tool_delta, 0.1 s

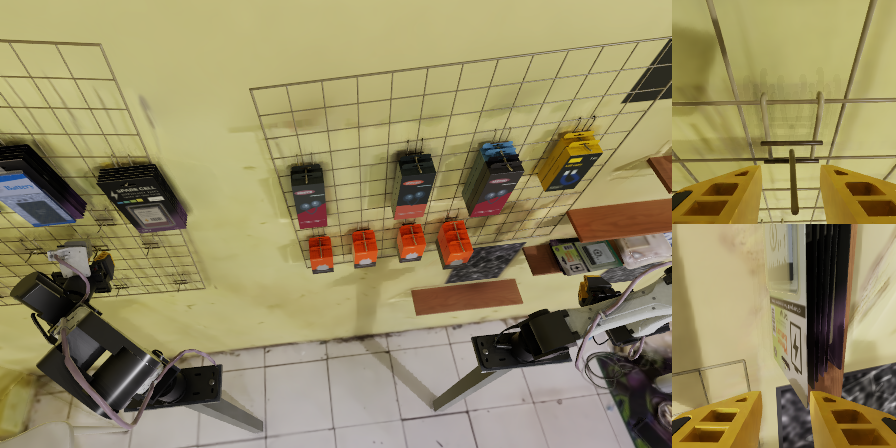R 689 1065 450, -2 30 95, 3 95 -30, 24. L -580 809 417, -15 34 93, 99 13 11, 30. Camera 1144, -2 85 52, 100 2 0

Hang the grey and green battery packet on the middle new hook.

R497502508505498503501 L507501488498504503501
